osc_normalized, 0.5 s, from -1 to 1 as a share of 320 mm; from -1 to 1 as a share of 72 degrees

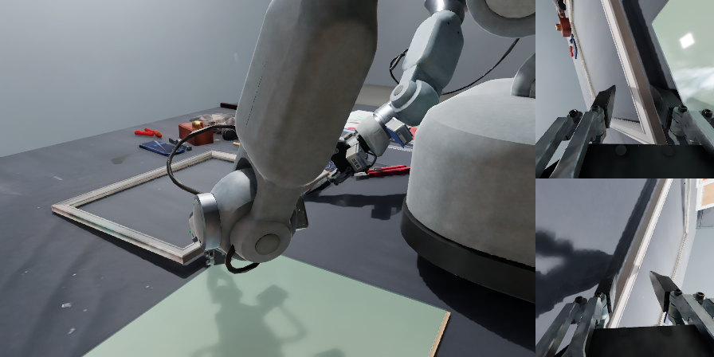R 296 81 31, 59 55 -59, 43 41 80, 44. L 298 390 27, 72 -45 -53, -45 28 -85, 44. Camera -171 845 383, 56 -75 -36, -80 -60 0

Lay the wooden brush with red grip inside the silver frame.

[-0.061, -0.060, 0.006, -0.001, -0.002, 0.003, 0.12, -0.076, 0.046, 0.021, -0.002, -0.001, 0.000, 0.11]
